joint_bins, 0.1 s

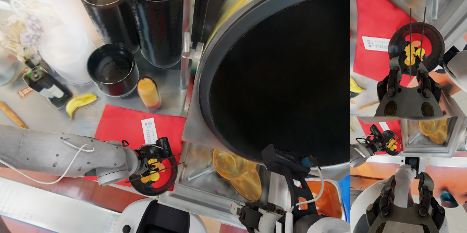R joints -69 65 118 -120 91 35 70, 243 -139 444, 9 21 -97, -1 -98 -21, 62. L joints -35 -47 52 -130 -9 18 -29, 301 122 113, 18 -28 -94, -83 -56 0, 23. Camera 256 17 872, 30 9 -95, 27 -96 0

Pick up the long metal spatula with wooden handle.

128 128 128 128 128 128 128 131 125 136 133 130 128 125 126 63
